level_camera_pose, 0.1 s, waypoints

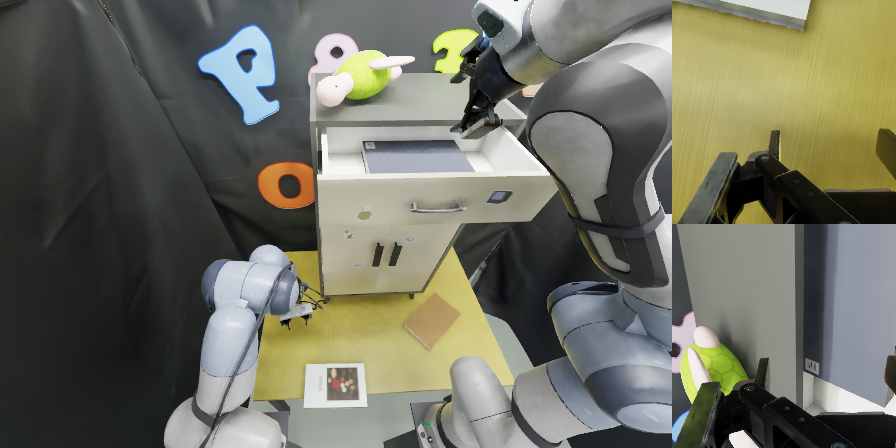R 229 199 495, -9 70 71, 3 72 -70, 88. L -163 1170 451, 10 93 -36, -97 0 -26, 74. Camera 1309, 1 73 68, 100 -1 0
R557550374491570571503572430088 L459793363510593464403500474074

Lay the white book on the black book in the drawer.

R556551358493562578503578438088 L459793363510593463404500474074
